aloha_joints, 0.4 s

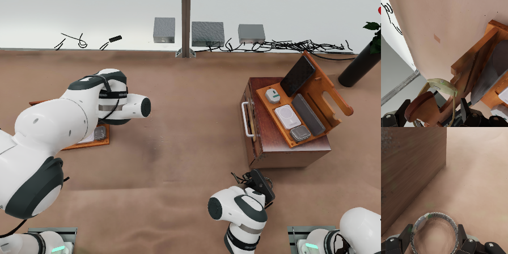R joints -37 -56 119 -147 20 131 120, 241 -336 24, 34 -71 -61, -90 -44 0, 69. L joints -61 33 32 -116 55 117 -8, 580 425 149, 38 80 -46, -71 -7 -70, 74. Camera 14 7 1021, 45 -3 -89, -1 -100 2
[-1.058, 0.572, 0.564, -2.020, 0.954, 2.039, -0.133, 0.84, -0.652, -0.976, 2.082, -2.568, 0.355, 2.279, 2.097, 0.78]

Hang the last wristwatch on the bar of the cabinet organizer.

[-1.054, 0.569, 0.562, -2.017, 0.967, 2.035, -0.144, 0.83, -0.456, -0.864, 1.795, -2.685, 0.300, 2.183, 1.868, 0.33]
